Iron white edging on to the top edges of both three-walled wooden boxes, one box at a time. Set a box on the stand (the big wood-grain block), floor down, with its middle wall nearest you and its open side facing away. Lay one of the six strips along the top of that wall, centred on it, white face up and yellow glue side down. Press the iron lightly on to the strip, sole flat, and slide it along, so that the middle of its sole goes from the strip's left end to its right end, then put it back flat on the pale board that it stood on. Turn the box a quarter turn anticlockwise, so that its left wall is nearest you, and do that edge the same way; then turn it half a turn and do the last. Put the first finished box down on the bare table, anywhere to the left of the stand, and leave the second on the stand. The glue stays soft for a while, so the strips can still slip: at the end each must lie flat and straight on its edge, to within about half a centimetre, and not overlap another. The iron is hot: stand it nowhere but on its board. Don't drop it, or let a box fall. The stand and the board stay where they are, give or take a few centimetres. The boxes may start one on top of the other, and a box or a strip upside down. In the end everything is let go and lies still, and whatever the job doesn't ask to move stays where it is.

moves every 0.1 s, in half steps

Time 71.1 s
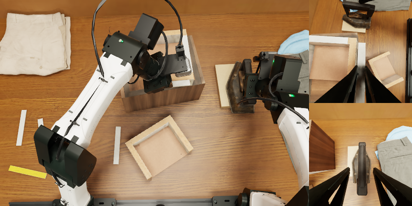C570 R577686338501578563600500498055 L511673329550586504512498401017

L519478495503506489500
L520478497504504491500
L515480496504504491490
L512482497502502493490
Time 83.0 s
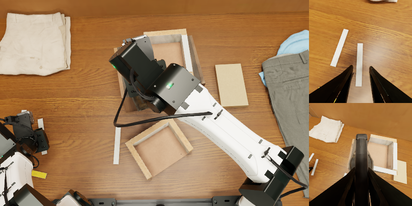C570 R491654330483577562596498529026 L401715302486584553596499527038

R507522494495500495490
R505520495494500493490
R505520495494500493490
R503520495495500495490
R505520496495500495490
R503520495495500495490
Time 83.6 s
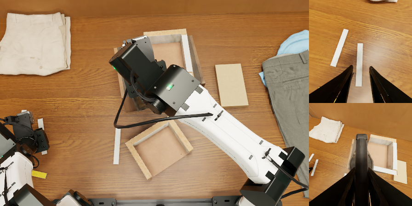C570 R491654330483576562596498529026 L401715302486584553596499527038

R503518495495498495490
R501518496495498495490
R518508497495498495490
R534500501495498497490
R551498504
R563496509
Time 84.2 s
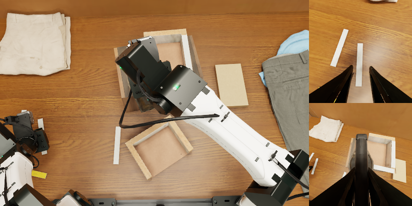C570 R495654329482577561596499529026 L401715302486584553596499527038

R569496516
R570496520
R572498519502500493490
R571498522502500493490
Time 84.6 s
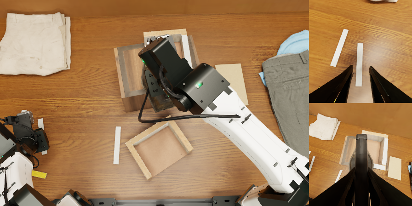C570 R505654330482579559596500529026 L401715302486584553596499527038

R571498522503500495490
R571498522505498495490
R571498522505500495490
R570498520503500495490
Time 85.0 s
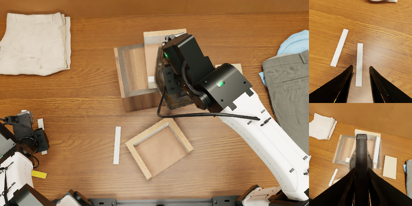C570 R515654331482579559596500529026 L401715302486584553596499527038

R570498520503500495490
R569498518505498495490
R571498517505500495490
R569498518503500495490
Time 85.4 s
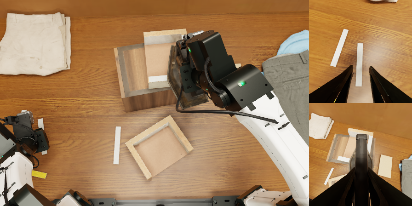C570 R525654332482579559596501529026 L401715302486584553596499527038

R567496516502500493490
R563496518504498493490
R546496514504498493490
R530496512504498493490
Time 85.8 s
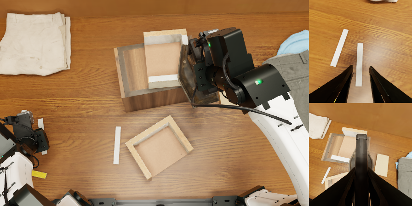C570 R532654333481579558596502529026 L401715302486584553596499527038

R518496512504498493490
R515496510506498492490
R516496512506498492490
R516496512504500493490
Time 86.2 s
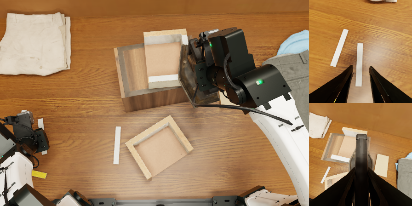C570 R532654333481579558595501530026 L401715302486584553596499527038

R515496510504500493490
R513496511504502493490
R513496511505504495490
R513496509503504495490
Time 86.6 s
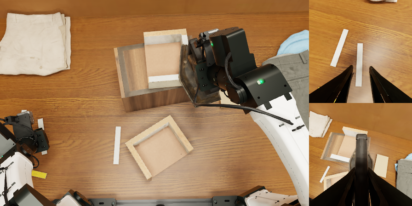C570 R532654333481579558595500531026 L401715302486584553596499527038

R511496509503504495490
R508496508503504495490
R507496509503504497490
R506496507
R517496508
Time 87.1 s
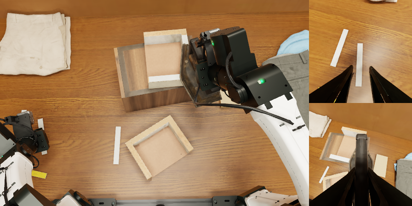C570 R533654333481579559595500531026 L401715302486584553596499527038

R529496508
R525496508
R513496501
R496496495
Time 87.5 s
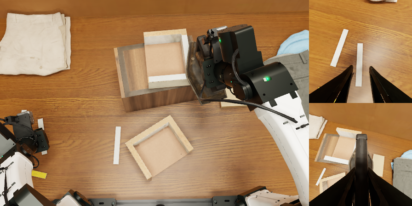C570 R537654335484579560596498527026 L401715302486584553596499527038

R493496496
R495496495
R495496495
R493496496
R495496495
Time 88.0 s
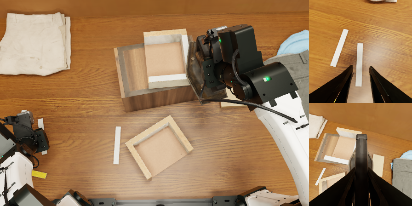C570 R537654335484579560596498528026 L401715302486584553596499527038

R493452498507496502490
R492408500512496505490
R520378490515502508490
R535356484526504518490
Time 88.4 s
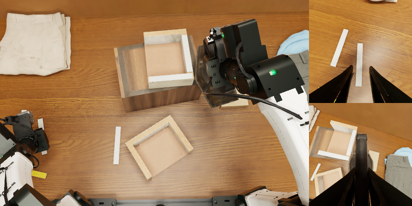C570 R544651333493583555596490527026 L401715302486584553596499527038

R549420499526510526490
R553496512522514527490
R548552516518512526490
R539584512508508527490
